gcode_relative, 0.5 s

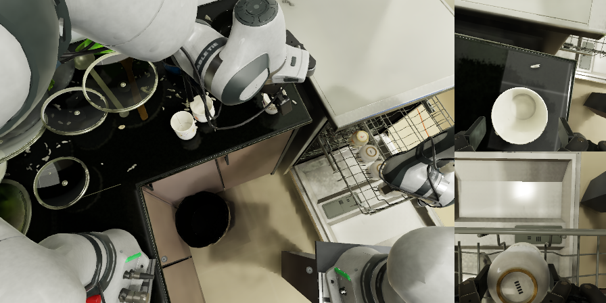R 295 -582 -277, -9 -4 -100, -42 91 0, 72. L 452 -78 70, 13 -20 -97, -82 -57 1, 89. Camera 66 -2 718, 32 6 -94, 7 -100 -4

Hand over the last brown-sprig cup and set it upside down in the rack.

T1 G91 G1 X-1.6 Y0.3 Z-5.0 A-0.2 B0.0 C0.2 S88.9
T2 G91 G1 X-0.5 Y-0.2 Z-4.5 A0.0 B0.2 C0.0 S49.2
